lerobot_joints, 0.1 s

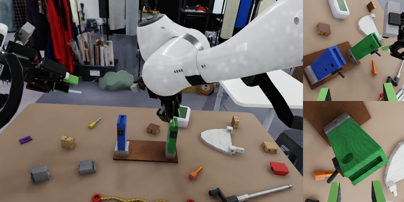R joints 38 5 3 -108 -21 110 -8, 486 -89 192, 19 -28 -94, 83 -46 31, 38. L joints -29 -43 20 -152 -54 140 41, 437 229 321, 40 -78 -48, -43 -62 66, 60. Camera -115 16 593, 87 -3 -49, -1 -100 6
{"right_j1.pos": 38.2, "right_j2.pos": 5.0, "right_j3.pos": 2.8, "right_j4.pos": -107.8, "right_j5.pos": -21.5, "right_j6.pos": 109.9, "right_j7.pos": -8.1, "right_grip.pos": 43, "left_j1.pos": -29.2, "left_j2.pos": -43.3, "left_j3.pos": 19.9, "left_j4.pos": -151.5, "left_j5.pos": -54.5, "left_j6.pos": 140.0, "left_j7.pos": 40.8, "left_grip.pos": 69}

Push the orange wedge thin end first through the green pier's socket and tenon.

{"right_j1.pos": 39.4, "right_j2.pos": 4.2, "right_j3.pos": 2.9, "right_j4.pos": -109.6, "right_j5.pos": -23.9, "right_j6.pos": 110.4, "right_j7.pos": 4.1, "right_grip.pos": 43, "left_j1.pos": -29.2, "left_j2.pos": -43.3, "left_j3.pos": 19.9, "left_j4.pos": -151.5, "left_j5.pos": -54.5, "left_j6.pos": 140.0, "left_j7.pos": 40.8, "left_grip.pos": 69}
